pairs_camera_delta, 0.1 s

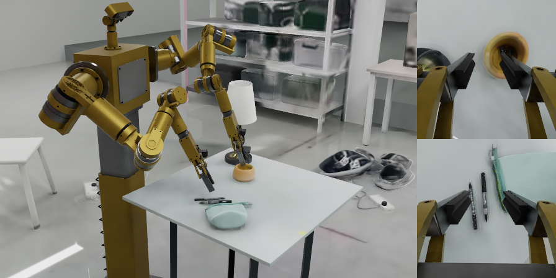R 10 180 1791, 46 86 24, 0 26 -96, 55. L 154 92 2050, 32 88 35, -15 41 -90, 43. Camera 862, 0 -94 -34

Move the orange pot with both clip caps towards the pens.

R: position x=+0 y=+0 z=+0 grip=+1 | L: position x=+3 y=+12 z=+6 rotation rx=+0.1 ry=+0.0 rz=+0.1 grip=-3
